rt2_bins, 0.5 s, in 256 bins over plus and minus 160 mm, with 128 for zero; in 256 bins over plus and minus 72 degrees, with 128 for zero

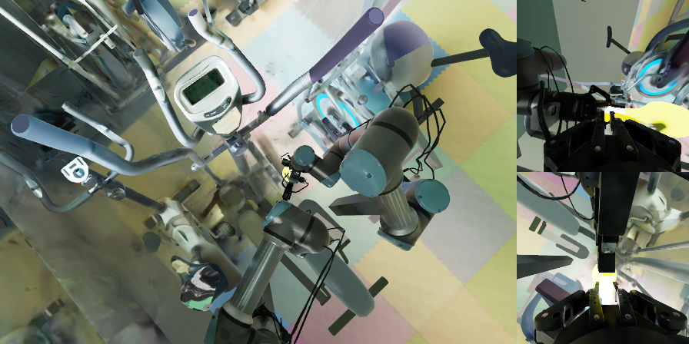R 392 -186 840, 0 0 -100, 88 48 0, 31. L 362 -138 878, 47 -88 0, -10 -6 -99, 13. Camera 342 92 2190, 11 -10 -99, -68 -74 0

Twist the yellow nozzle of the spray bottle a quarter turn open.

0 128 128 128 128 128 128 255 124 134 127 129 128 128 154
